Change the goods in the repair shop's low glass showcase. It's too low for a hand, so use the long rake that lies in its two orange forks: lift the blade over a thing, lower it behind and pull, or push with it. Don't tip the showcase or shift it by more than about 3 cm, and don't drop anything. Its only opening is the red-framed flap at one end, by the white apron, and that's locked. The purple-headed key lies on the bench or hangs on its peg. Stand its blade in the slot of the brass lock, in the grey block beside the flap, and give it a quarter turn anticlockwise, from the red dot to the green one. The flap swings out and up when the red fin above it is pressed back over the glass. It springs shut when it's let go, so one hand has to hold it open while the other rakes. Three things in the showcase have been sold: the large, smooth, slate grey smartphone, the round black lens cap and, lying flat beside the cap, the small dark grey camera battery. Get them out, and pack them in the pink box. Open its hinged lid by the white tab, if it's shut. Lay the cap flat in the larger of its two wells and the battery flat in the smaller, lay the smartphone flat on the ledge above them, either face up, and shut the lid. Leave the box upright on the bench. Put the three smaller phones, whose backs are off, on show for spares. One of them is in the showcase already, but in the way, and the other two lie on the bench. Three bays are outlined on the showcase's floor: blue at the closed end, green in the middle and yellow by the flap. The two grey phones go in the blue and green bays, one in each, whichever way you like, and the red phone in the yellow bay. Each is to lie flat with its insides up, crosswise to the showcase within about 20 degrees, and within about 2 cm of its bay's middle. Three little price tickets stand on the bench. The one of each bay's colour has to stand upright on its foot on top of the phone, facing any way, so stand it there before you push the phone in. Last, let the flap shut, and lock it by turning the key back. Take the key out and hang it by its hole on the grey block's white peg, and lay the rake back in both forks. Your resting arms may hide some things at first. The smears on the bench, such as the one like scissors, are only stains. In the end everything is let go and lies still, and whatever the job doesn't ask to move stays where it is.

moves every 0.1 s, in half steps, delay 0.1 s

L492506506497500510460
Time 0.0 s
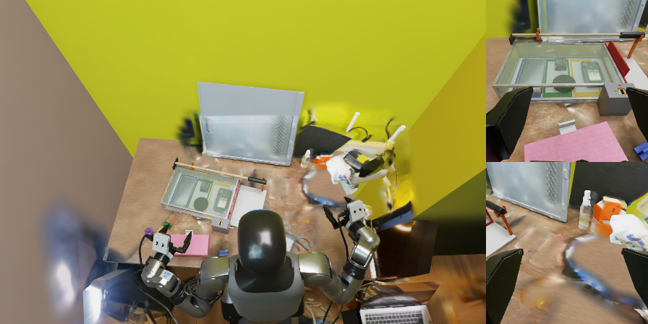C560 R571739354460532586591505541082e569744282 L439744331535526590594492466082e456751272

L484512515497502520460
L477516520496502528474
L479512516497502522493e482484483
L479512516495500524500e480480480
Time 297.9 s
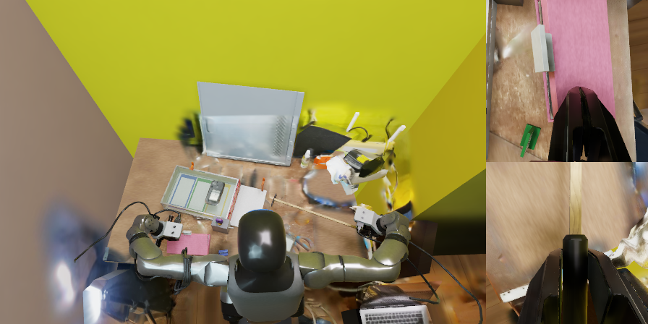C560 R597761334470595513541500591018e588701294 L429769327545589490484497401000e427708298

L498508511
L498508511
L499506508
L499506508
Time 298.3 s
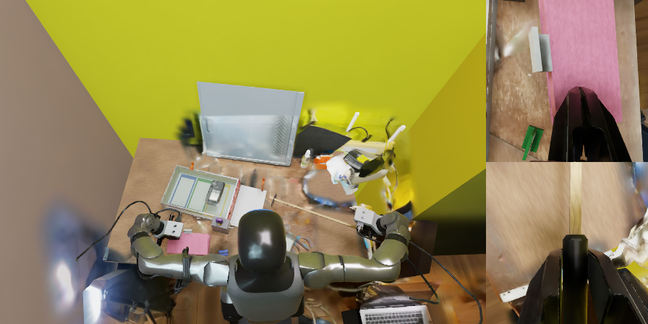C560 R597761334470595513541500591018e588701294 L429771329545589490484497401000e427710300

L499506508
L498506511
L498506511
L498506511
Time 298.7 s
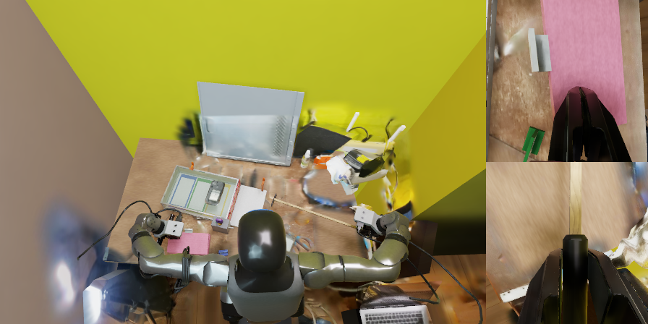C560 R597761334470595513541500591018e588701294 L429772330545589489484496401000e428712301

L499506508
L499506508
L500506510
L500506510
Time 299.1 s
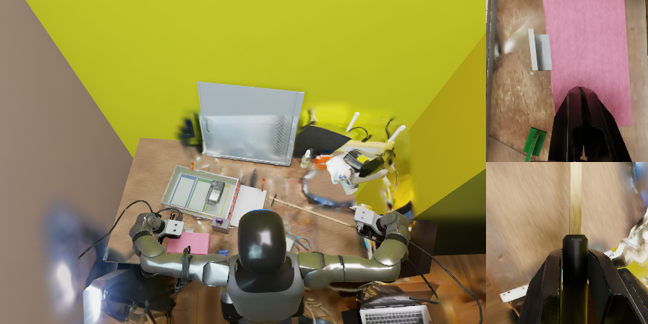C560 R597761334470595513541500591018e588701294 L429774330545589490484496401000e428713301

L500504507
L499500506
L501498504
L502498506
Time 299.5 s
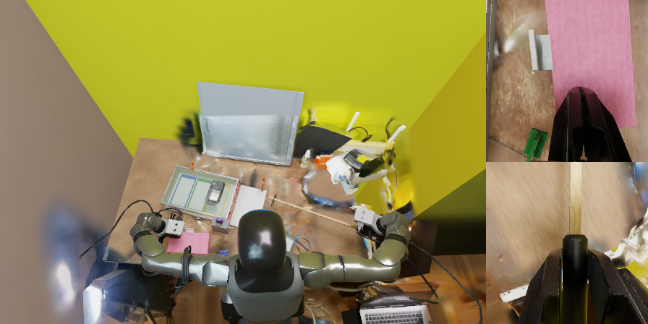C560 R597761334470595513541500591018e588701294 L429775331544589490484496401000e428714302

L502498506
L501498504
L501498504
L501498504
L501498504
L502498506
L502498506
L502498506
L501498504
L501498504
L502498503
L502498503
L502498503
hold
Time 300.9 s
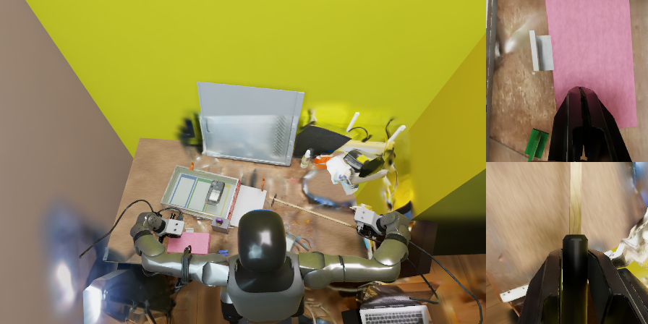C560 R597761334470595513541500591018e588701294 L429775331545589489484496401000e428714302

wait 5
L500502503
L500506503
L500508503
L500510503
L500510503
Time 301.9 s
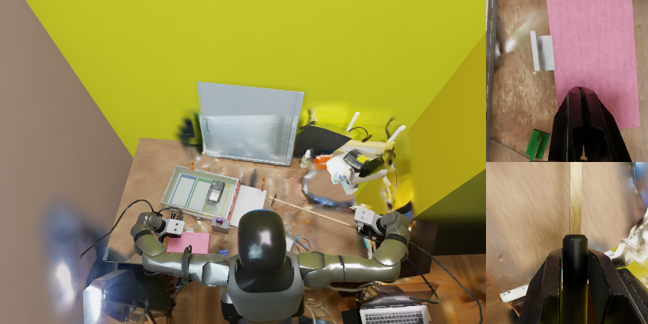C560 R597761334470595513541500591018e588701294 L429775332544589490484497401000e428715303

L500508500
L500508500
L500508500
L500510500
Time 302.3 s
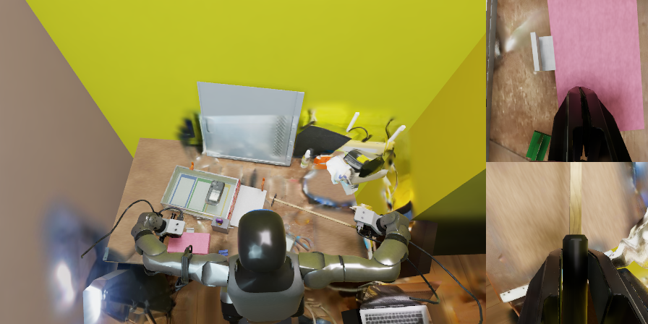C560 R597761334470595513541500591018e588701294 L429777332544589490484497401000e428716303

L500510500
L500512500
L500500500
L500500500500500500500
